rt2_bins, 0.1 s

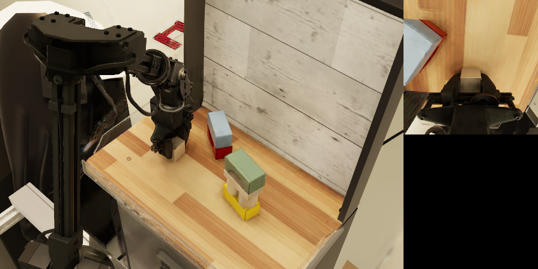R 290 121 24, -1 0 -100, -100 -9 1, 28. Camera -99 -299 677, 50 45 -74, 67 -74 0

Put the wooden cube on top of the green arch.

0 127 122 140 127 129 124 255
